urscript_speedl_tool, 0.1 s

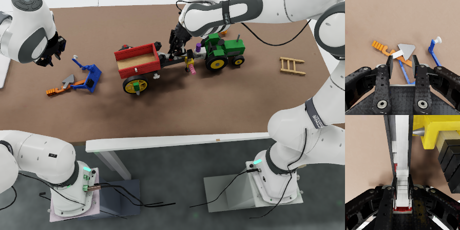R -4 812 700, -40 91 -12, 28 0 -96, 18. L -461 731 600, -27 94 21, 59 -1 81, 35. Camera 914, 0 90 44, 100 0 0

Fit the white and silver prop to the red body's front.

speedl(in_tool([0.000, 0.000, 0.000, 0.00, 0.00, 0.00]), a=5) # right
rq_move(255) # right
speedl(in_tool([0.000, 0.000, 0.000, 0.00, 0.00, 0.00]), a=5) # left
rq_move(152) # left
